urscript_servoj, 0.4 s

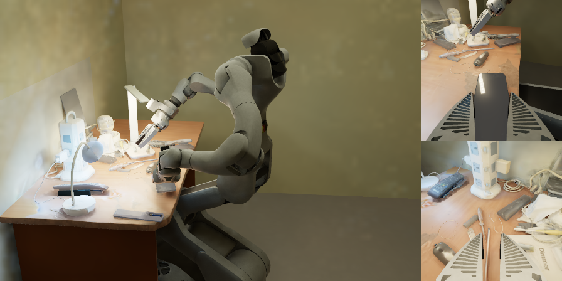R joints -63 -39 -24 -116 21 -65 36, 316 -55 91, 42 57 -71, 80 -60 0, 36. L joints 145 45 -20 -138 -22 18 -31, 55 137 41, 51 -65 -57, -78 -62 1, 73. Base. Camera -890 1517 818, 44 -83 -34, -88 -47 0
servoj([-1.1028, -0.6766, -0.4122, -2.0237, 0.3707, -1.1405, 0.6277]) # right
rq_move(178) # right
servoj([2.5318, 0.7771, -0.3518, -2.4032, -0.3908, 0.3116, -0.5457]) # left
rq_move(99) # left
set_base([0.000, 0.000, 0.0000])

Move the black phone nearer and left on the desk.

servoj([2.5182, 0.7815, -0.3258, -2.3762, -0.3770, 0.2900, -0.5475]) # left
rq_move(122) # left
set_base([0.000, 0.000, 0.0001])
